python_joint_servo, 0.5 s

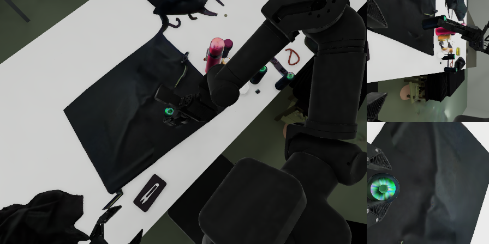R joints 51 -139 -33 -134 -135 1 -40, 412 -106 208, 45 20 -87, 40 -92 0, 50. L joints 2 109 -52 -114 50 -47 -42, 221 240 253, 3 -91 -41, -100 -3 0, 100. Camera 195 31 994, 18 -18 -97, -71 -71 0
right.servo_j([0.893, -2.428, -0.577, -2.347, -2.365, 0.013, -0.695])
right.gripper.move(0.050)
left.servo_j([0.039, 1.905, -0.909, -1.987, 0.873, -0.819, -0.728])
left.gripper.move(0.100)

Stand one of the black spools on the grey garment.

right.servo_j([1.026, -2.645, -0.757, -2.144, -2.501, 0.005, -0.716])
right.gripper.move(0.008)
